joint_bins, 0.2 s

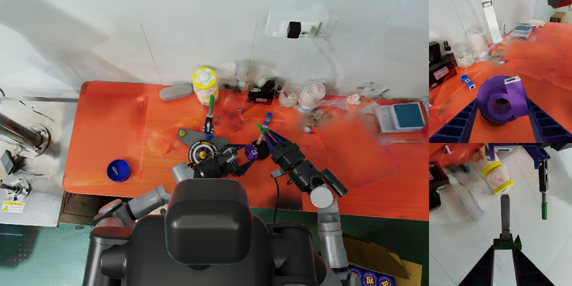R joints 19 -36 -13 -125 -102 32 56, 389 -230 274, 80 56 -22, -41 78 47, 25. L joints -26 21 -53 -98 -154 -15 -87, 353 -176 149, 45 -86 -23, -89 -46 -1, 65. Camera 41 -34 1244, 31 0 -95, -1 -100 0

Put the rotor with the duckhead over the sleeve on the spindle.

130 132 129 129 127 129 123 0 128 128 128 128 128 128 128 60
